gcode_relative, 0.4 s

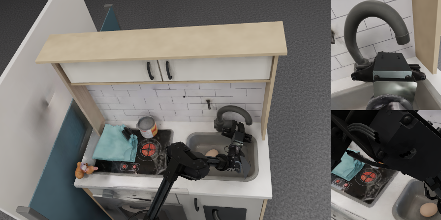R 396 -244 120, 98 -11 -14, -14 -96 -25, 9. Camera -189 -227 984, 59 22 -78, 13 -98 -17

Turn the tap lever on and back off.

G91 G1 X-0.5 Y0.4 Z-0.3 A-0.6 B-0.3 C0.7 S22.4
